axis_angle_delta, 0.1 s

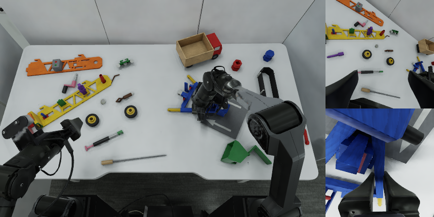R 358 -109 19, -3 19 -98, -100 5 5, 14. L 195 271 257, 69 -10 -72, 34 -83 45, 89. Camera 2 -3 847, 40 2 -92, 1 -100 -2

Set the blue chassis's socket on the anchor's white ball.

right position: -0.1 0.1 -0.2; rotation: -0.04 -0.18 0.98 0.3; gripper: 2.5
left position: 0.0 0.0 0.0; gripper: 9.0
